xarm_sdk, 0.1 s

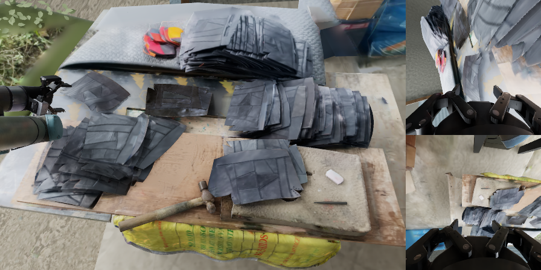R 371 -442 412, 47 1 -88, 1 100 1, 88. L 775 509 85, 65 -42 -63, -53 35 -78, 88. Camera -1 6 854, 62 2 -78, 1 -100 -2
right.set_servo_cartesian([370.7, -442.4, 411.6, 179.3, 28.1, 179.1])
right.set_gripper_position(850)
left.set_servo_cartesian([775.3, 508.7, 84.9, -129.1, 0.1, -123.1])
left.set_gripper_position(850)

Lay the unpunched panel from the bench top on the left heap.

left.set_servo_cartesian([778.4, 507.3, 81.3, -129.2, 0.0, -123.1])
left.set_gripper_position(458)
